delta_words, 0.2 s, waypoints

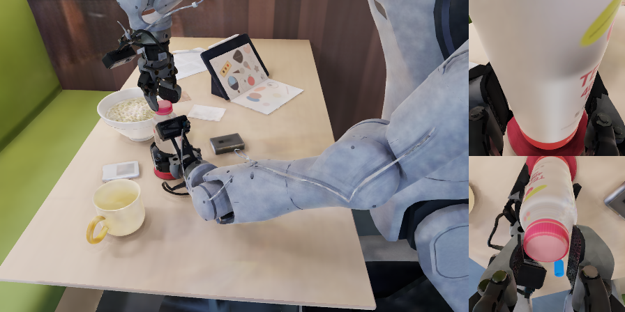R -166 401 728, -1 100 -1, 56 2 83, 40. L -167 529 733, -57 10 82, 82 0 57, 67. Camera 591, 0 60 80, 100 0 0

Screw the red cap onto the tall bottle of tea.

R right 2 down 2 near 2 tipaway 0 close 40 L right 0 close 40
